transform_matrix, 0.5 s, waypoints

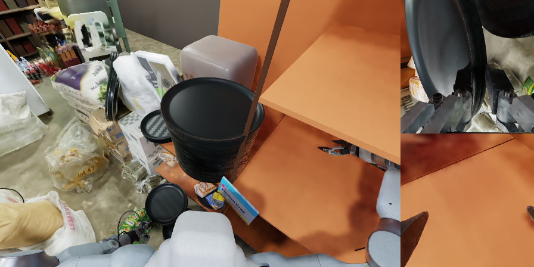R 537 -575 605, 69 42 -59, 49 -87 -5, 101. L 255 292 150, 68 -45 -58, -49 31 -82, 13. Camera -70 2 1305, 67 4 -74, 7 -100 1
right matrix: 0.533 0.485 0.693 0.537 0.253 -0.873 0.417 -0.575 0.807 -0.047 -0.588 0.605; gripper: 0.101
left matrix: -0.547 -0.487 0.681 0.255 -0.837 0.312 -0.449 0.292 0.006 -0.816 -0.578 0.150; gripper: 0.013

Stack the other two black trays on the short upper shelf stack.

left matrix: -0.357 -0.527 0.771 0.293 -0.934 0.199 -0.297 0.377 0.003 -0.826 -0.563 0.241; gripper: 0.000
